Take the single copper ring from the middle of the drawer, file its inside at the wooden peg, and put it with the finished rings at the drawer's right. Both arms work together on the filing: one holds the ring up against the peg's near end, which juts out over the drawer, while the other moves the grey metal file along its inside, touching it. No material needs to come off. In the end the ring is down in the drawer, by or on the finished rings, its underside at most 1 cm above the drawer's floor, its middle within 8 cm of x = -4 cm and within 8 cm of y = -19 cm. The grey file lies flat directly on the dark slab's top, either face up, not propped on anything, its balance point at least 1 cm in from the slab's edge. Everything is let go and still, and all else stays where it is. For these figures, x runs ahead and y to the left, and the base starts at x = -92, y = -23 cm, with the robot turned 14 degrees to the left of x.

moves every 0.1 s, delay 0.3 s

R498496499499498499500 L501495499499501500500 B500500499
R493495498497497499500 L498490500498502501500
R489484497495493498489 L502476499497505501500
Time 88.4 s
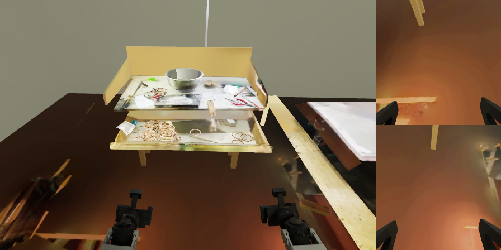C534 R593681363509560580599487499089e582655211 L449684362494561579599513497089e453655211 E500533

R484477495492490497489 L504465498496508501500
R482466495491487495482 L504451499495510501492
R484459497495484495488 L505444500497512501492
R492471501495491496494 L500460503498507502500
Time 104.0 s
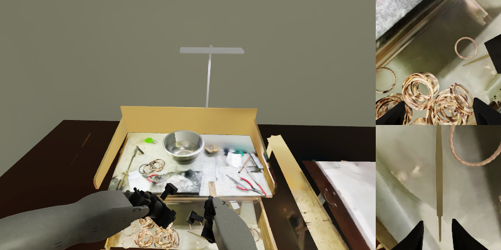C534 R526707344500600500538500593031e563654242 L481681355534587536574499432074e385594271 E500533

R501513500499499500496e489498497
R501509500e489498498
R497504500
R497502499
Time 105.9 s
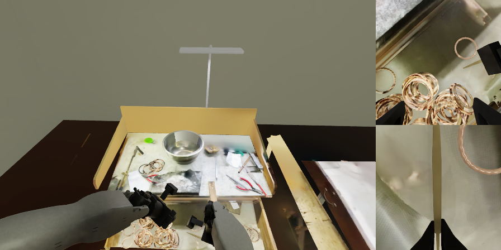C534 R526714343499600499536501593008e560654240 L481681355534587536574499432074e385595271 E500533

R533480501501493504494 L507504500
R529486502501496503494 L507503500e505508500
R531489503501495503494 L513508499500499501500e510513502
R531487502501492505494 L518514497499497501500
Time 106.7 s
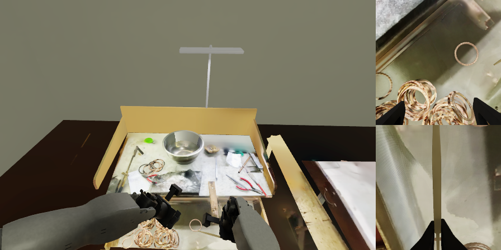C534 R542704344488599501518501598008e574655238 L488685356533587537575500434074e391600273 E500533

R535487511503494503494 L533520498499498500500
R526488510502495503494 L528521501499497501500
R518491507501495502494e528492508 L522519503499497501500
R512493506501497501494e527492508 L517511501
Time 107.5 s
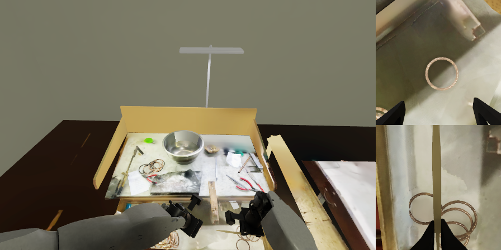C534 R558700346478598499501502600008e593652240 L506699356527589537579502439074e406612279 E500533

R505496504e521492506 L507508500
R510496504500499498494 L506506501
R509495505 L506504502
R503495504 L504505503
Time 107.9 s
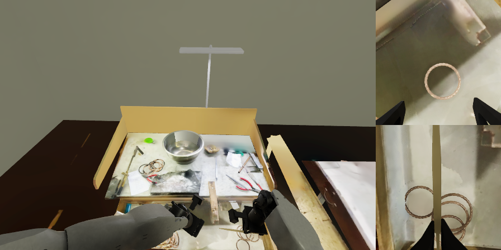C534 R560699346476597499500501600008e596651241 L507703358526589538580502440074e409614280 E500533

R501496503e513494504 L503506503
R501497502e516493504 L503503501
R506497503 L502501499
R505497504 L501501498
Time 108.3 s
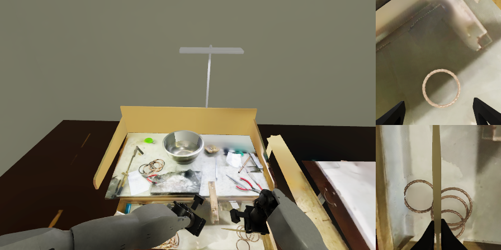C534 R562699347477597499500501600008e600650242 L508704360526589538581502441074e412615281 E500533

R499498501
R498499499
hold
hold
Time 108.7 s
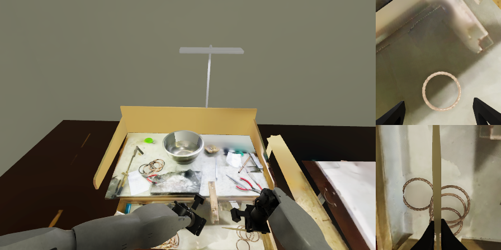C534 R563698348478598499500501600008e603649243 L509705360526589538581502441074e413615281 E500533

hold
hold
hold
hold
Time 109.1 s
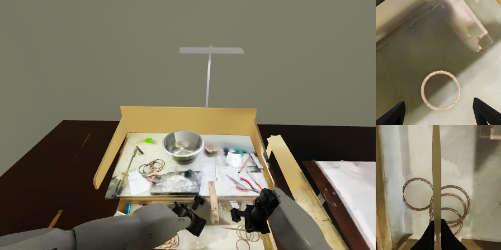C534 R563698348478598499500501600008e604648244 L509705360526589538581502441074e413616281 E500533

L501501501
L502504502
L503509503
L504511503
L504509502
L504507502
L503506502500499501500
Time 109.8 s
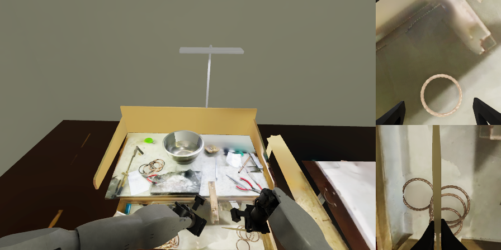C534 R563698348478598499500501600008e604648244 L509708361526589538581502441074e414616281 E500533

L502506502
L502504501
L501503501
L499502501
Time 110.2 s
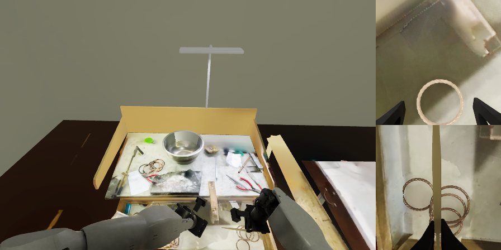C534 R563698348478598499500501600008e604648244 L511711362526589538581502441074e417618282 E500533

L499502501
L500502500
L500502500e501504496
L501501500e501504495
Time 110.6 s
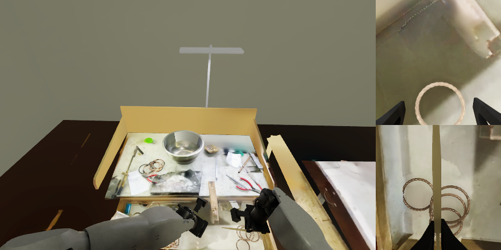C534 R563698348478598499500501600008e604648244 L511713362525589539581502442074e418619282 E500533

L500503497
hold
L500500500500500500460
L500500500500500500460
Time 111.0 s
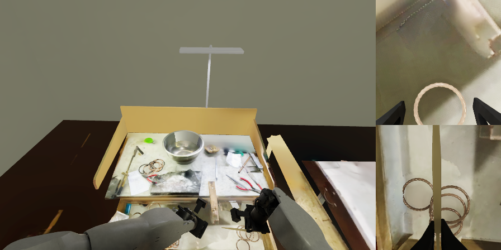C534 R563698348478598499500501600008e604648244 L511714362525589539581503442073e419620281 E500533

L499499500500500500460
L499499500500500500460
L499499500500500500460
L500499500500500500460
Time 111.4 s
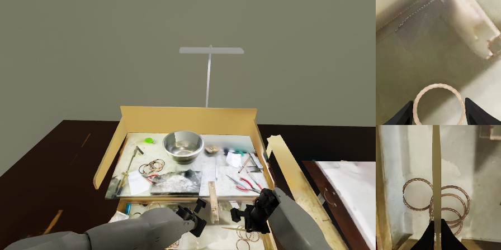C534 R563698348478598499500501600008e604648244 L511714362526588539581502442055e419620281 E500533

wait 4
L500495499
L500491498
L501483495500499498490
Re511494502 L503476493500499497490
R499500500e513493503 L503473492499497493490
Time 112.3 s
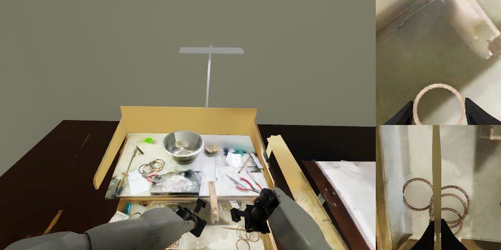C534 R563698348478598499500501600008e604648244 L512714362526588539581502441055e419620281 E500533

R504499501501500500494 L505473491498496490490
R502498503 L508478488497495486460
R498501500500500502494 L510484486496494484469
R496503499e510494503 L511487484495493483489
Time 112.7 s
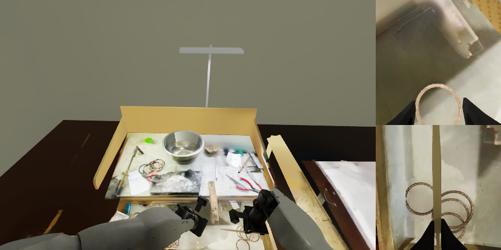C534 R562699347477597499499501600008e606647244 L513705359531587538582496443041e415619279 E500533

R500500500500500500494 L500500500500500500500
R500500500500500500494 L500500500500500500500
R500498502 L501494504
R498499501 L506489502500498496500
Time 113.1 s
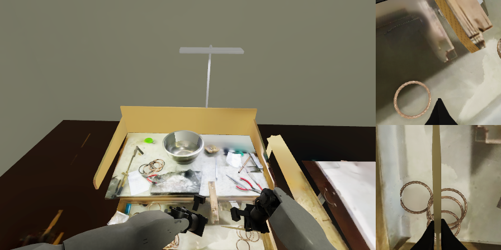C534 R561699348476597500500500600008e607647245 L516700354544582537584477451000e410620274 E500533

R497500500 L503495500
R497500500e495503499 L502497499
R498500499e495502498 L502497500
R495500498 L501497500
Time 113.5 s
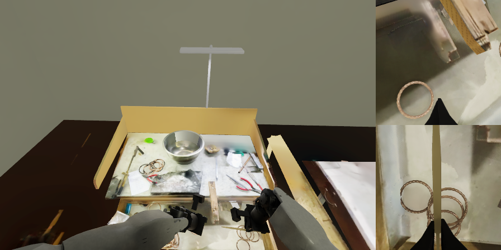C534 R562699348476597500500500600008e608646245 L516699356544582538585477452000e410620274 E500533

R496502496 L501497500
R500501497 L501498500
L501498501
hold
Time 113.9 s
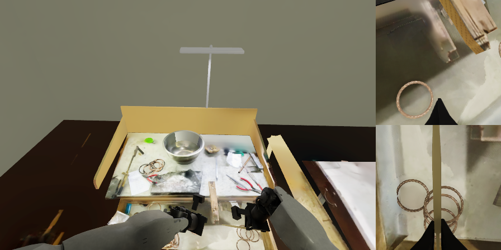C534 R562698349476597501501499600008e607647245 L516699355544582538584477452000e410620274 E500533

hold
hold
hold
hold
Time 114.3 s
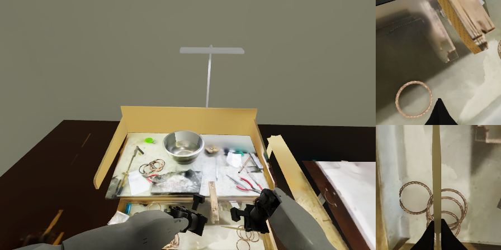C534 R562699349476597501501499600008e607647245 L517699355544582538584477452000e410620274 E500533

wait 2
L499500500500501501514
L498500500500501502507
L497502500501502504515
L495502502502503505510
L493504503502504508526
L492505504502504509520
L496501504502502506511
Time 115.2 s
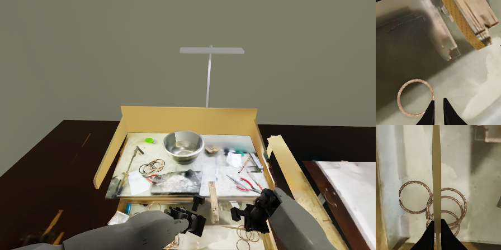C534 R562699349476597501501499600008e607647245 L516700355542583538584480450013e410620274 E500533

L497500503502502505521
L496502502501503506520
L496503502501503506511
L495502504502503506515
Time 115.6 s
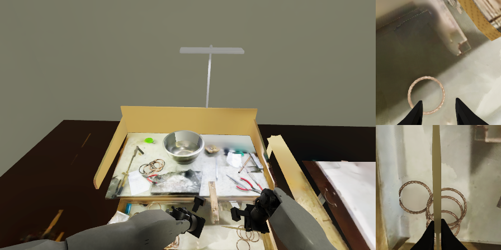C534 R562699349476597501501499600008e607647245 L513702356535585538584489446040e411619276 E500533

L495502503502503506514
L496502502501502505512
L497501502501502503505
L499499502
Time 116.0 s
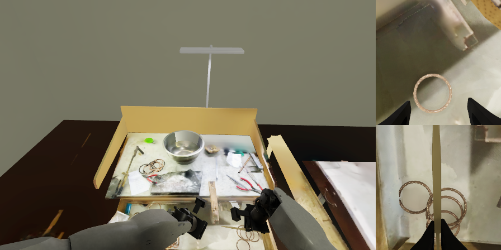C534 R562699349476597501501499600008e607647245 L511705356529587539582498442068e411618277 E500533

L499498502
L499498502
hold
hold
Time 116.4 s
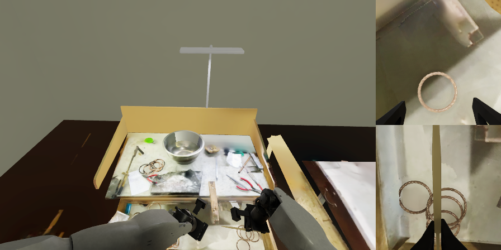C534 R562699349476597501501499600008e607647245 L510705356527588539581501441072e412618278 E500533

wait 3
L501502500
L501504501
L502510503499499501500
L503513503
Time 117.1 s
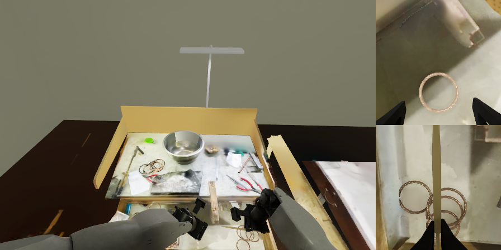C534 R562699349476597501501499600008e607647245 L510705357527588539581501441072e412618278 E500533

L505511502
L504509500
L503508500
L502508500
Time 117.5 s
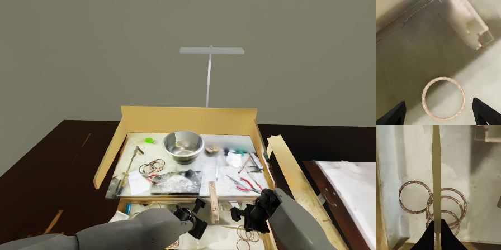C534 R562699349476597501501499600008e607647245 L510709359525589539581502442072e414619279 E500533

L502506499
L502505498
L502505498
L501505498
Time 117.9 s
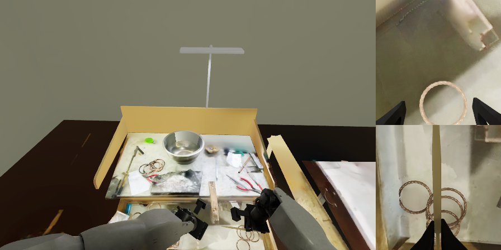C534 R562699349476597501501499600008e607647245 L511711359525589538581502442072e416620280 E500533

L501505498
L501504498
L501503498
L501502497
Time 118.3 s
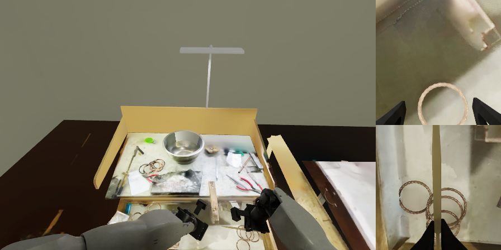C534 R562699349476597501501499600008e607647245 L511713359525589538581502442072e417620280 E500533

L501502497
L501502498500500500460
L501502498500500500460
L501501498500500500460
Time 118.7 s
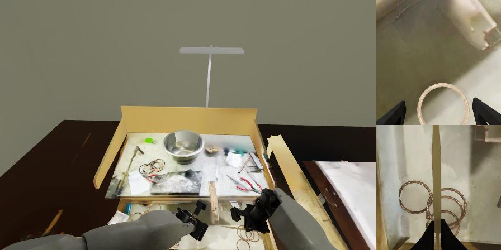C534 R562699349476597501501499600008e607647245 L511714359525589538581502442072e418620280 E500533

L501501498500500500460
L500501498500500500460
L500501498500500500460
L500500498
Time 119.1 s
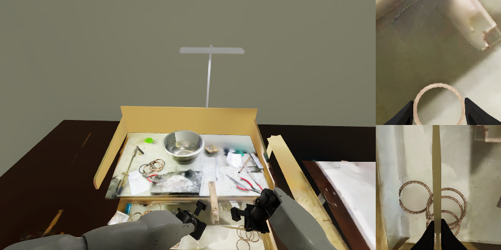C534 R562699349476597501501499600008e607647245 L511714359525589539581502442055e418621280 E500533

L500500498
L500500498
hold
hold
hold
